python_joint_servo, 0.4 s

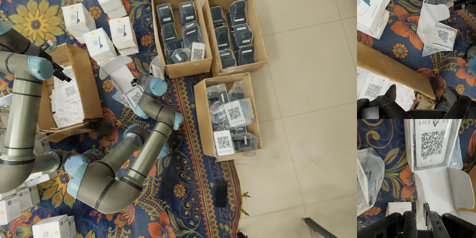R joints 50 -117 138 -119 -53 -50, 421 -199 219, 47 40 -79, -31 91 27, 16. L joints 69 -87 81 -74 -104 -142, 457 126 364, -27 -16 -95, -80 -52 31, 88. Camera 68 -365 1240, 7 -1 -100, -21 -98 0
right.servo_j([0.870, -2.041, 2.404, -2.083, -0.925, -0.879])
right.gripper.move(0.016)
left.servo_j([1.200, -1.512, 1.414, -1.287, -1.817, -2.482])
left.gripper.move(0.088)

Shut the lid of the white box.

right.servo_j([0.901, -1.810, 2.213, -1.856, -0.949, -0.780])
right.gripper.move(0.009)
left.gripper.move(0.087)
